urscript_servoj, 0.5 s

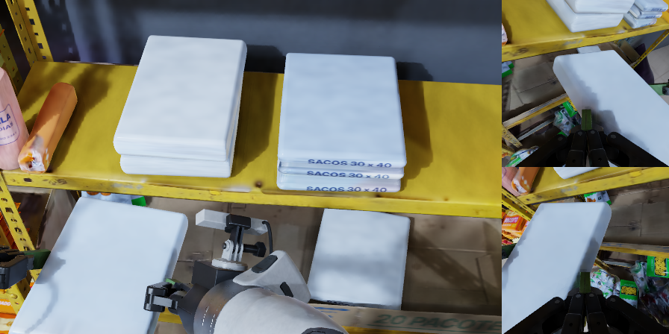R joints 24 -33 35 -161 17 182 46, 314 109 358, 60 50 -62, 22 -86 -47, 0. L joints -21 -73 48 -169 -5 135 42, 353 287 365, 49 -68 -55, -57 -72 39, 0. Camera -125 -9 1078, 67 2 -74, 2 -100 -1
servoj([0.4265, -0.5699, 0.6168, -2.8044, 0.2967, 3.1752, 0.8087]) # right
rq_move(255) # right
servoj([-0.3702, -1.2808, 0.8426, -2.9521, -0.0949, 2.3562, 0.7405]) # left
rq_move(255) # left

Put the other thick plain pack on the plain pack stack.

servoj([0.7055, -0.5851, 0.1951, -2.7502, 0.1982, 3.3034, 0.4712]) # right
rq_move(254) # right
servoj([-0.4550, -1.3588, 0.5908, -2.9526, -0.2168, 2.6184, 0.6490]) # left
rq_move(254) # left
